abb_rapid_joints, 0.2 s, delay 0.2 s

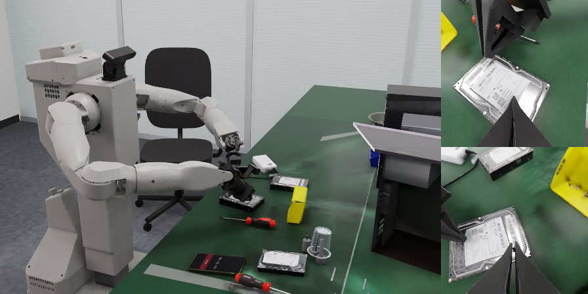R joints -74 -43 83 86 -66 -40 28, 687 -37 51, 22 68 -70, 89 -44 -15, 4. L joints 66 50 -79 -104 63 37 14, 608 26 43, 32 -68 -66, -90 -43 0, 0. Torso joints -502. Base. Camera 1230 -1667 884, -35 87 -34, 93 38 0
T_ROB_R: MoveAbsJ [-73.5,-43.1,83.0,86.5,-66.4,-39.9,27.7], vmax, fine, tool0;
T_ROB_R: g_MoveTo 4.0;
T_ROB_L: MoveAbsJ [65.6,50.2,-78.8,-104.4,63.0,36.6,14.3], vmax, fine, tool0;
T_ROB_L: g_MoveTo 0.0;
Set_torso [-502.4];
Set_base [0.0,0.0,0.0];

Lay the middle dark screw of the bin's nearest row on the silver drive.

T_ROB_R: MoveAbsJ [-73.6,-43.1,83.0,86.2,-66.4,-39.3,27.6], vmax, fine, tool0;
T_ROB_R: g_MoveTo 1.6;
